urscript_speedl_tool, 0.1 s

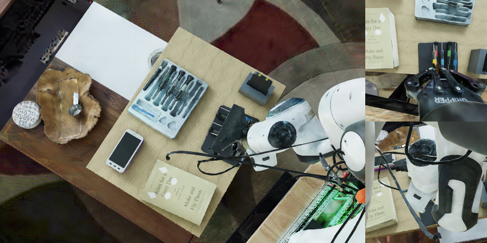R 172 1332 258, -21 97 15, 48 -3 88, 11. Camera 1643, 0 97 24, 100 0 0

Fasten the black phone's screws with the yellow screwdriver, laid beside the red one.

speedl(in_tool([-0.013, -0.003, 0.031, 0.00, 0.00, 0.00]), a=5)
rq_move(254)
